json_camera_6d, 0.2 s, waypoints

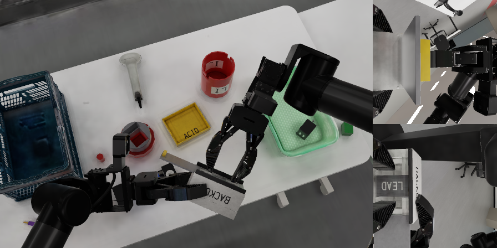R 82 107 906, -39 90 17, -92 -40 0, 47. L 41 135 911, 99 -8 -8, -6 16 -99, 72. Camera 1166, 0 -36 -93
{"right": {"position": [0.082, 0.107, 0.906], "rotation": [-0.070, 0.154, -0.986, -0.917, -0.399, 0.002], "gripper": 0.047}, "left": {"position": [0.041, 0.135, 0.911], "rotation": [-0.090, -0.984, -0.151, -0.063, 0.157, -0.986], "gripper": 0.072}}

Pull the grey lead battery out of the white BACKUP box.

{"right": {"position": [0.072, 0.129, 0.909], "rotation": [-0.064, 0.144, -0.987, -0.923, -0.384, 0.004], "gripper": 0.048}, "left": {"position": [0.042, 0.136, 0.910], "rotation": [-0.093, -0.985, -0.146, -0.059, 0.152, -0.987], "gripper": 0.031}}
